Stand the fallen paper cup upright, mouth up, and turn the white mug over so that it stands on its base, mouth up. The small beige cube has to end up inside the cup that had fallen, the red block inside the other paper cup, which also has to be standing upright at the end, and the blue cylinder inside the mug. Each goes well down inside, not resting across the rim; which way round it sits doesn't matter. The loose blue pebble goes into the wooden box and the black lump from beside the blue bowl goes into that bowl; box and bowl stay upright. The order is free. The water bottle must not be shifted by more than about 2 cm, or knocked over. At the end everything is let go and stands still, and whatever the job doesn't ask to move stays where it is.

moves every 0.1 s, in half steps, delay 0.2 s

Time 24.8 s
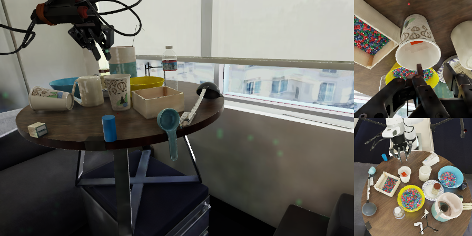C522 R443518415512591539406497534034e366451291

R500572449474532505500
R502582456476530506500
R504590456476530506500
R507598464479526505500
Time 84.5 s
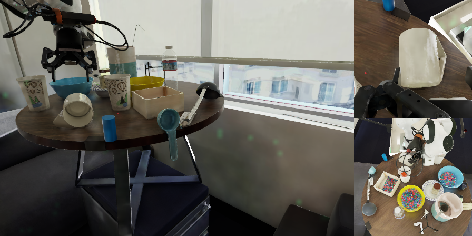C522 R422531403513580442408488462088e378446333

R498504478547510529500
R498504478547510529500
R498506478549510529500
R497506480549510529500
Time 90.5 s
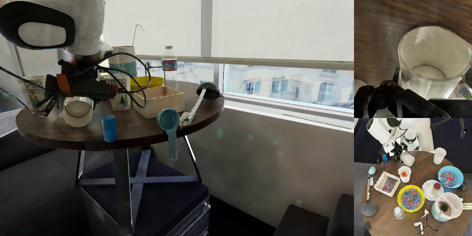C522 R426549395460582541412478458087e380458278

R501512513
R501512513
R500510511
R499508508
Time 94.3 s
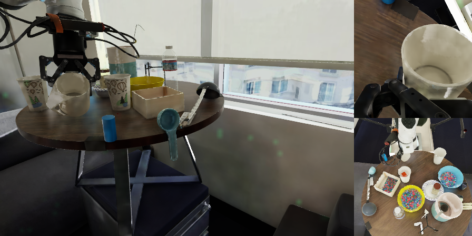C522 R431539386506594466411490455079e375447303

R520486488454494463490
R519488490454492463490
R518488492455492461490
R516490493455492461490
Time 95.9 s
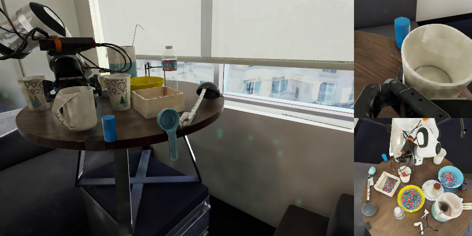C522 R437545379543556429416496446079e376445329

R499500508502500490490
R499500508502498490490
R499500508502498490490
R499500508501498492490
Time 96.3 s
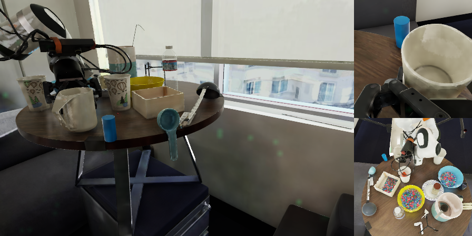C522 R437545379543556429416497446079e376445330

R500500506
hold
hold
hold
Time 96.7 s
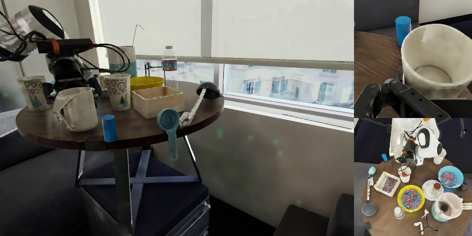C522 R437545380546554430416500445079e376445330

hold
hold
R500498500500500500514
R500498500500500500509
R500498500500500500509
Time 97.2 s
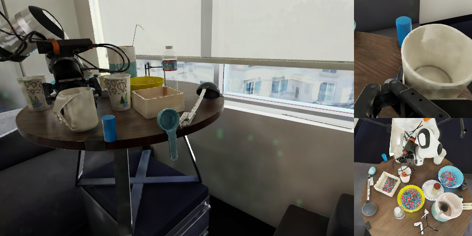C522 R437545380546554430416500445081e376445330

hold
hold
hold
hold
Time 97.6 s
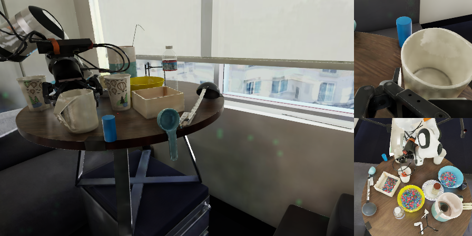C522 R437545381546554430416500445088e376445330

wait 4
R492490510
R485482522
R472468539
R461456551
R453432555503504508500
R449412553508506512500
R474414529520508521493
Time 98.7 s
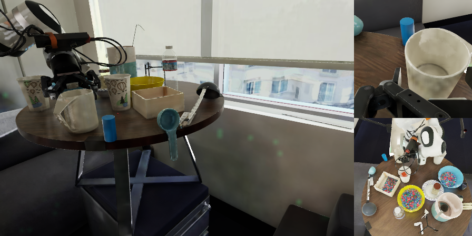C522 R432538388548556432417503444088e375445329

R496422505530508529493
R521442474538508534491
R537460454542508535500
R547482445547506535492
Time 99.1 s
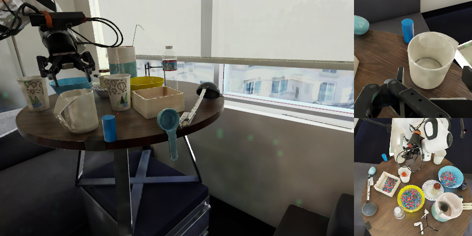C522 R432526390539569439414503448078e374445322

R550500442548504536495
R550514438549502534492
R550522438552502533500
R550530438552502531493
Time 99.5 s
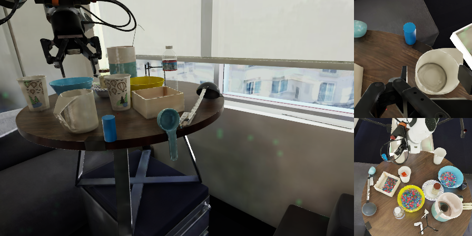C522 R441523384527584452412501453070e374446308

R552534438552502531500
R531530458539498521500
R530534462537498521495
R527538468536498518495
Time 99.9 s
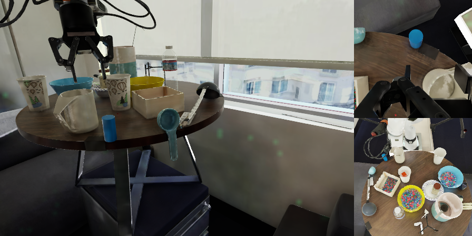C522 R452526373513596474410500456062e373450294

R528538472534498517500
R523542473528498515500
R516540480525498512500
R509538488520496510500
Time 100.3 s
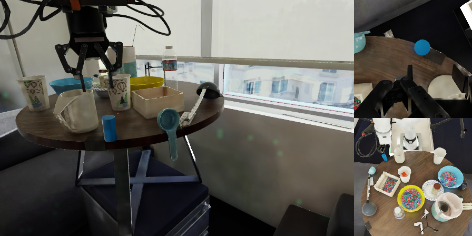C522 R457531368506599486409500458058e373453287

R507536494518496509500
R504530495514496508500
R503526497512496507500
R503524497513496505500
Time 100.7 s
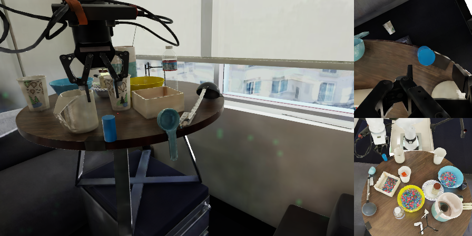C522 R459535366503600493409500458058e373454285

R503522497513496505500
R503522497513498505500
R501520496513498505500
R500514500511496504500
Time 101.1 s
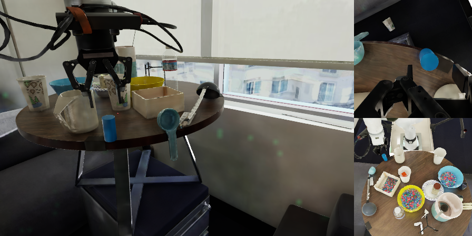C522 R460538365502600496409500459058e373454284

R497510501509496504500
R495506502507496503500
R494506504507496503500
R494506504507496503500
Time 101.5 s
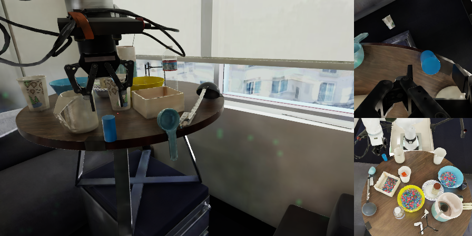C522 R461539364501600497409500458058e373455283

R495506502507496503500
R497504501506498502500
hold
hold
hold
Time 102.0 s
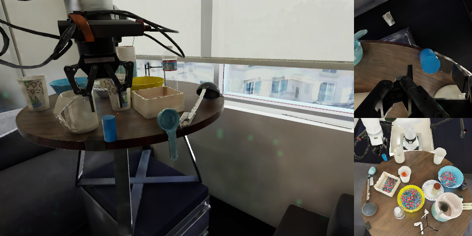C522 R460539364500600500409500458058e373455283

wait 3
R500512500
R500522500
R501528498
R503528497
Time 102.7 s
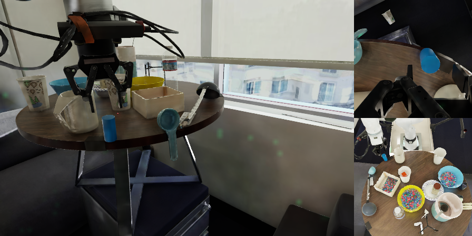C522 R460540365500600501410500457058e373455283

R506526496
R508524497
R508524495
R508524495
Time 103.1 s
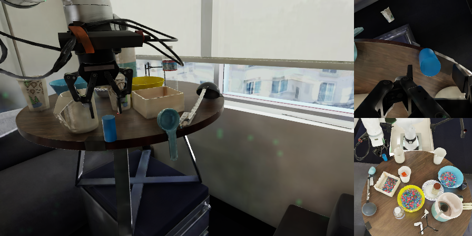C522 R459544365499600502409500458058e373455282

R511518494494498498500
R511512494494498498500
R511508494494498498500
R511506494494500498500
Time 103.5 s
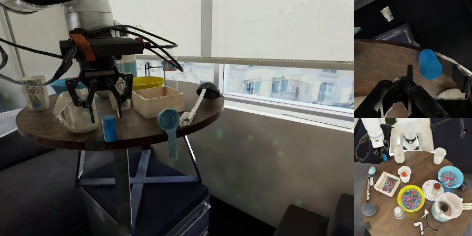C522 R459546365498600502410500457058e373455283

R511504494495500496500
R510504495495500496500
R510504495494500498500
R508502497
R505500498
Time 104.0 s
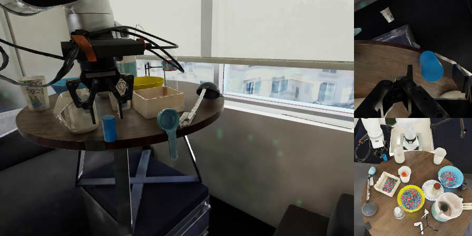C522 R460547365499600501410500457058e373455284

R505498498
R504496500
R504494501
R502496501
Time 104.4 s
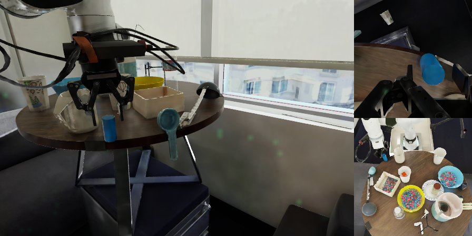C522 R460547364500600500410500457058e374454284

hold
hold
hold
hold
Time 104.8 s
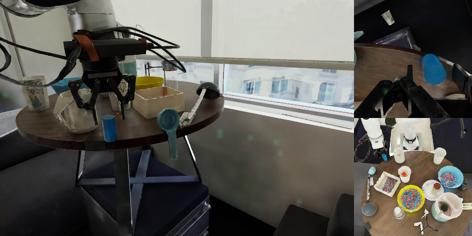C522 R461547364500600500410500457058e374454284

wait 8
R497500501500500500460
R497500501500500500460
R497500501500500500460
R497500501500500500460
R499500502500500500466
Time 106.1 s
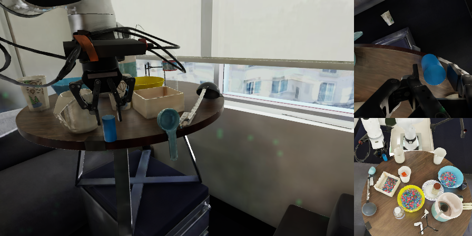C522 R461547364500600500409499458032e374454284

R500500500500500500471
R500500500500500500471
R500500500500500500471
hold
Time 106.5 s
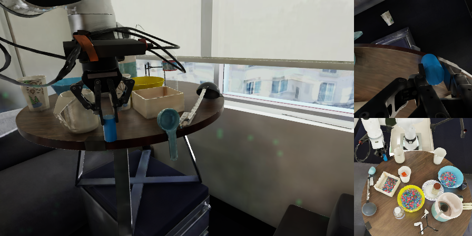C522 R460547364500600500409499458029e374454284

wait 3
R499480502
R498462506
R493426519
R485396533503498499490
R471374547
R462364554504496500490
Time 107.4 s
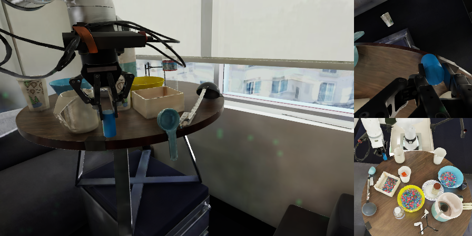C522 R460538366500600498410499457029e374454284

R451366556504494501490
R443370559502492501490
R434398556502492501490
R429424552502494501490
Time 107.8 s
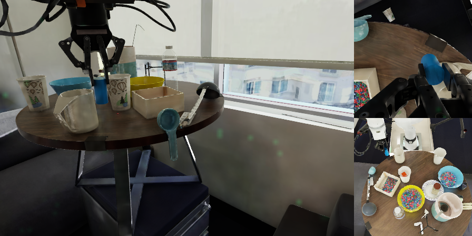C522 R454521373500600499411500455029e373454284

R429448546
R448470529501496503490
R459496518
R467516509
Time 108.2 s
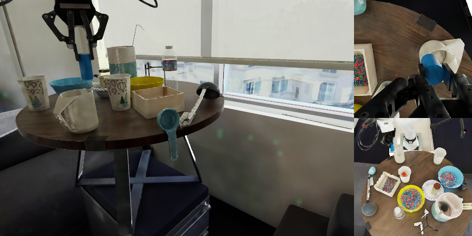C522 R444511381501600499412500452029e373454284

R468526505
R466530504
R469528507
R473524509506500500490
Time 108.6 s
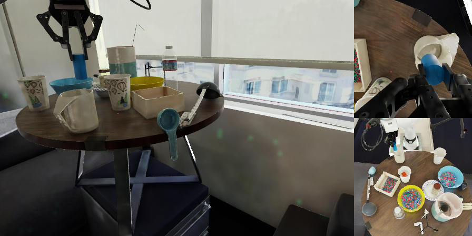C522 R441513381500600497413498451029e373454284

R477522510507500498490
R479520511509500499490
R479520511509500499490
R480518512507500498490
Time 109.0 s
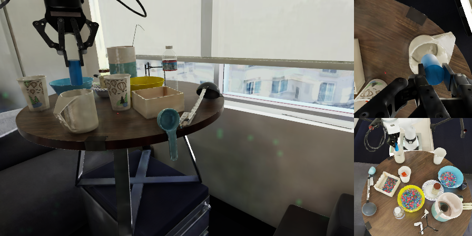C522 R438516381499600496413497451029e372455283

R485514511507500498490
R489508511507500498490
R492506510507500498490
R494504510507500498490
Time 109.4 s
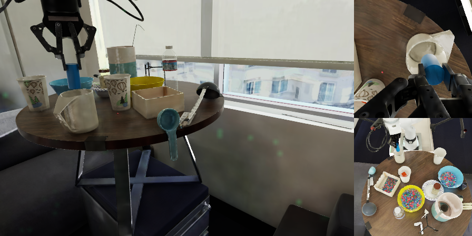C522 R437518381499600497413498451029e372456282

R494504510507500498490
R493504506
R497502503
hold
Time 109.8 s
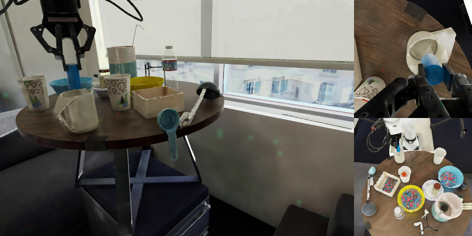C522 R436518382500600499413499451029e371456281

hold
hold
hold
hold
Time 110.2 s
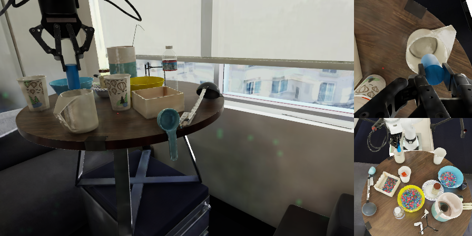C522 R436519382500600500413500451029e371456280

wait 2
R500530500
R500558500
R501580498
R503588497
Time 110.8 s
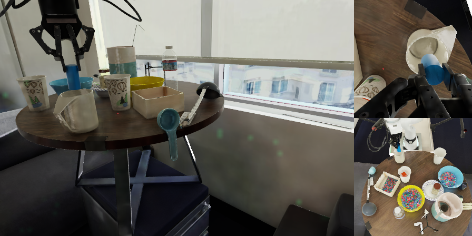C522 R435521383500600501413500452029e370456281

R506584496
R508576495
R511562494
R511552494
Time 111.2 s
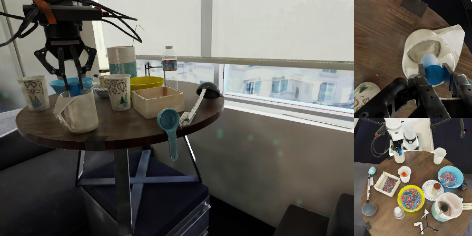C522 R434534383498600501412499452029e370456281

R513532494
R512518496
R512508496497498497514
R512504496497498497506
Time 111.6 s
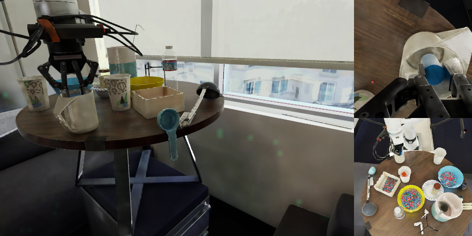C522 R434539383498600501412499452029e370456281

R513504494497498497506
R513504494
R510504497
R506502500
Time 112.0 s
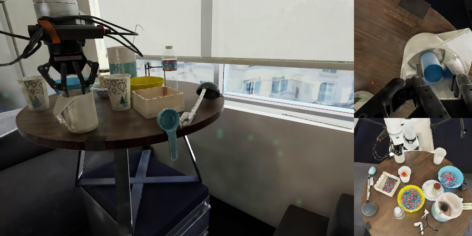C522 R435539382499600500413500451035e370456281

hold
hold
hold
hold
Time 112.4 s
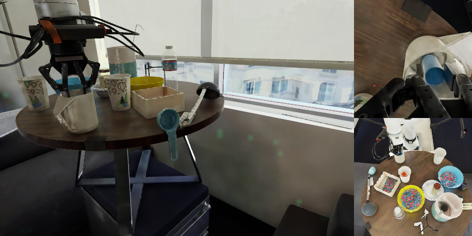C522 R436540382500600500413500451035e370456281

hold
R500484500
R500468500
R497438503
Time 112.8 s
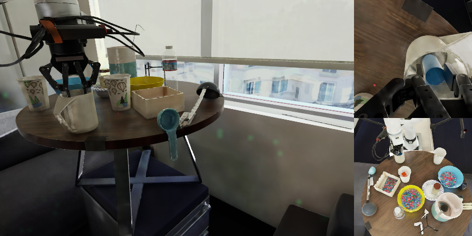C522 R436539382500600500413500451035e371456281

R492412505
R476408529499500502505
R459416551499500502505
R452434559
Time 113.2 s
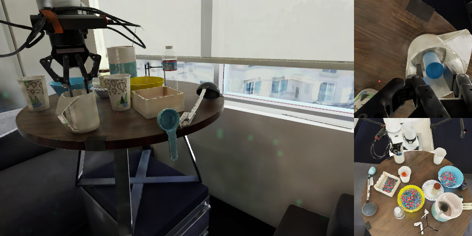C522 R437530385501600500413501450038e372455282

R446454567
R444466573494504504500
R442472578494506504500
R454478557494506504500
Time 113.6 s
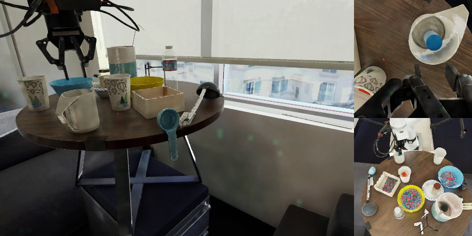C522 R431525394502600501414502449040e373453286

R453482561495506502508
R451484565497504503508
R445486577497504503506
R454486564499504504500
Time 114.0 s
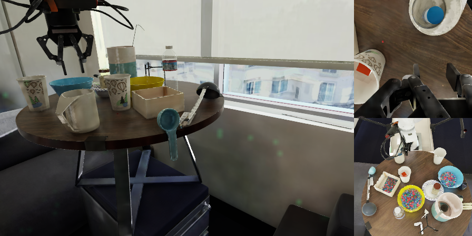C522 R425523404502600498414501449048e375450295

R454490568499506504505
R452494574499506502505
R446494584499506502500
R454494568
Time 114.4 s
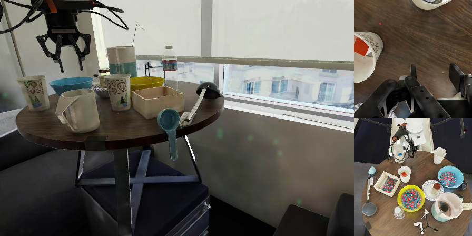C522 R419524414503600497414501449053e376447303

R453496572
R452498576500506504500
R446498584500506504500
R455496566
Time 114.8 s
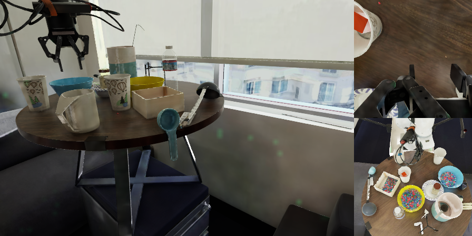C522 R415525423503600497414501449053e377446310

R454498570499504502509
R452500576499504502509
R444502584499504504507
R453500567500506504500
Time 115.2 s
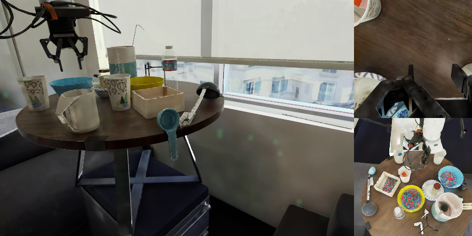C522 R409526433504600496414501449062e377445319

R453502572499506504500
R452504576499506504500
R446504584500506504500
R453502567500506504500
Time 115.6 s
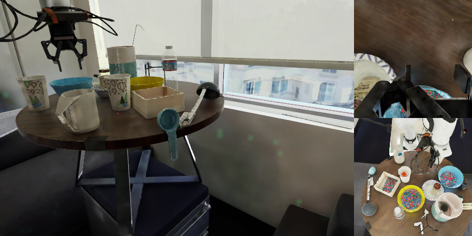C522 R404528443504600495414501449062e376445329

R451504571500504504509
R450504575499504504509
R444504584499506504506
R453502567499506504500
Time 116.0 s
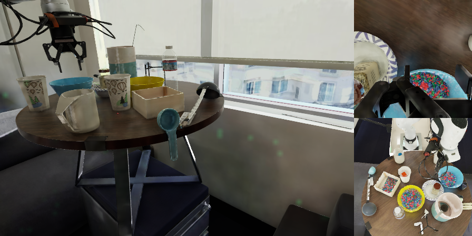C522 R398531453505600495414502449071e375447338

R452506569499506504504
R449506572498506506500
R444508579498506506500
R452504563498506506500
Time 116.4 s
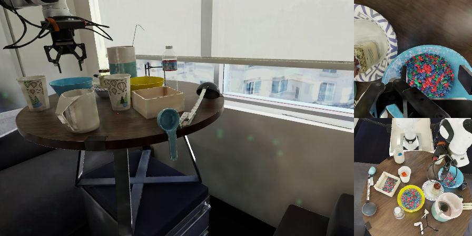C522 R392534465506600495414503449075e374449349

R451506565498506506505
R448508568496506505505
R443508575495506507500
R452504559495504507500
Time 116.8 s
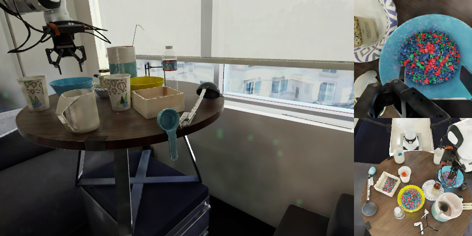C522 R388536474507600495414503449080e373453358

R450508562495504507500
R453510561495506507500
R453508561495506507500
R458504548495506507500
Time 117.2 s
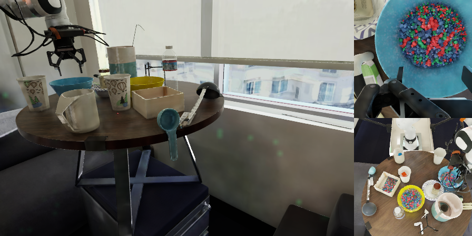C522 R382540485507600495414503449080e371459368

R463504541495506507507
R466502534497506507507
R468500528497506507505
R470498523497506507500
